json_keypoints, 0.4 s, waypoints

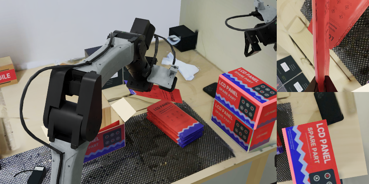R 277 -359 309, 46 -2 -89, -3 -100 1, 98. L 364 -40 204, 37 -41 -83, -64 54 -55, 7. Camera -398 276 779, 76 -28 -59, -35 -94 0
{"right": {"points": [221.8, -356.8, 415.2, 279.2, -300.4, 308.4, 275.3, -418.5, 309.3]}, "left": {"points": [320.3, 9.7, 303.5, 355.7, -32.9, 196.2, 372.8, -47.3, 210.9]}}

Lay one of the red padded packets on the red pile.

{"right": {"points": [221.7, -356.8, 415.4, 279.3, -300.3, 308.7, 275.4, -418.4, 309.5]}, "left": {"points": [335.3, -33.5, 295.3, 357.7, -98.9, 196.6, 363.6, -114.5, 210.7]}}
